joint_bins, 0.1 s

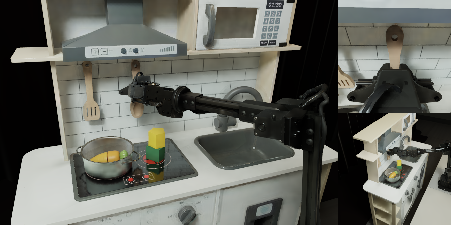R joints 25 10 -3 -74 32 79, 461 120 221, 96 -11 -26, -12 -99 1, 15. Camera -185 330 451, 83 -39 -39, -41 -91 3

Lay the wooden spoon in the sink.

128 128 128 128 128 128 0
